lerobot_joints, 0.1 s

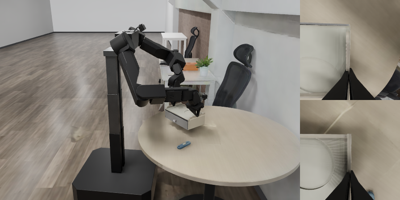R joints -31 35 36 -77 -44 21 67, 599 -243 131, 26 23 -94, 66 -75 0, 2. L joints 61 -3 -97 78 40 -57 -63, 440 -62 126, 1 -1 -100, -65 76 -1, 2. Torso joints 29. Base. Camera 494 -1815 799, -12 93 -34, 99 13 0
{"right_j1.pos": -31.3, "right_j2.pos": 34.9, "right_j3.pos": 36.2, "right_j4.pos": -76.6, "right_j5.pos": -43.7, "right_j6.pos": 21.3, "right_j7.pos": 67.2, "right_grip.pos": 2, "left_j1.pos": 61.3, "left_j2.pos": -3.4, "left_j3.pos": -97.0, "left_j4.pos": 77.7, "left_j5.pos": 39.8, "left_j6.pos": -57.0, "left_j7.pos": -63.3, "left_grip.pos": 2, "t1.pos": 29.0, "forward.pos": 0.0, "left.pos": 0.0, "turn_left.pos": 0.0}

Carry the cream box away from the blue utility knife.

{"right_j1.pos": -32.9, "right_j2.pos": 33.4, "right_j3.pos": 37.8, "right_j4.pos": -75.1, "right_j5.pos": -43.4, "right_j6.pos": 24.0, "right_j7.pos": 67.1, "right_grip.pos": 0, "left_j1.pos": 60.1, "left_j2.pos": -5.5, "left_j3.pos": -96.8, "left_j4.pos": 80.7, "left_j5.pos": 41.2, "left_j6.pos": -53.3, "left_j7.pos": -66.1, "left_grip.pos": 0, "t1.pos": 29.0, "forward.pos": 0.0, "left.pos": 0.0, "turn_left.pos": 0.1}
